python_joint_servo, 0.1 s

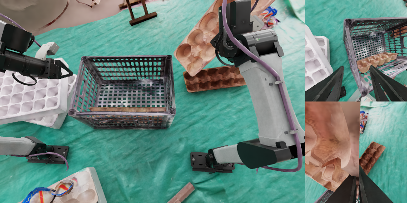R joints 16 90 106 -65 31 50, 391 -383 371, 69 -34 -64, -61 -74 -27, 3. L joints -24 85 97 -76 10 -20, 289 240 302, 34 -34 -88, -16 -94 30, 56. Camera -20 -138 788, 38 4 -92, 5 -100 -2
right.servo_j([0.271, 1.563, 1.858, -1.129, 0.539, 0.869])
right.gripper.move(0.003)
left.servo_j([-0.425, 1.482, 1.700, -1.322, 0.172, -0.356])
left.gripper.move(0.056)

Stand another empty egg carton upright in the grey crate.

right.servo_j([0.355, 1.548, 1.950, -1.078, 0.675, 0.639])
right.gripper.move(0.000)
left.servo_j([-0.363, 1.442, 1.662, -1.351, 0.101, -0.536])
left.gripper.move(0.050)
